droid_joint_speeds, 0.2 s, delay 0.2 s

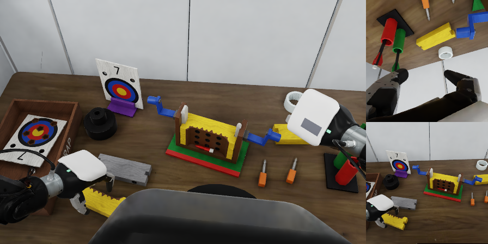R joints -62 -73 63 -37 -51 4 33, 437 -247 235, 52 -34 -78, 55 84 1, 56, tips -5 102 187, -5 177 181, -14 122 115, -33 124 111, -52 128 109. L joints -66 63 -131 -24 -8 19 36, 348 244 41, -15 -16 -98, 80 -60 -2, 60, tips 9 101 185, 8 180 179, 17 123 114, 36 124 110, 55 128 108. Camera -3 21 815, 61 2 -79, 4 -100 0

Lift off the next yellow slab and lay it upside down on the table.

[0.00, 0.00, 0.00, 0.00, 0.00, 0.00, 0.00, 0.41, 0.000, 0.000, 0.000, 0.000, 0.000, 0.000, 0.000, 0.000, 0.000, 0.000, 0.000, 0.000, 0.000, 0.000, 0.000, -0.13, -0.10, 0.13, 0.08, -0.15, -0.11, -0.10, 0.36, 0.000, 0.000, 0.000, 0.000, 0.000, 0.000, 0.000, 0.000, 0.000, 0.000, 0.000, 0.000, 0.000, 0.000, 0.000]
